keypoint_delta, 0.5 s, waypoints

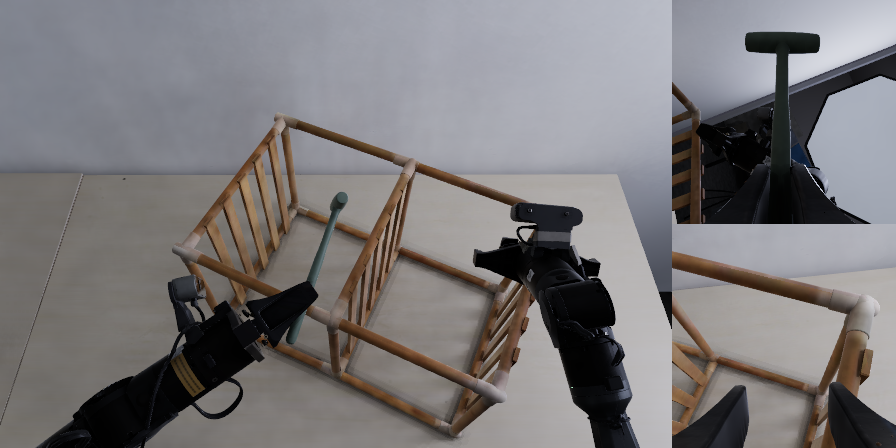R 270 669 365, 8 68 72, 99 -1 -11, 43. L -44 517 224, 82 -9 57, 14 -93 -35, 12. Camera 1056, -1 85 52, 100 1 0

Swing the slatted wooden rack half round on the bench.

R503513482530504501532509470 L500500499499511505503490497
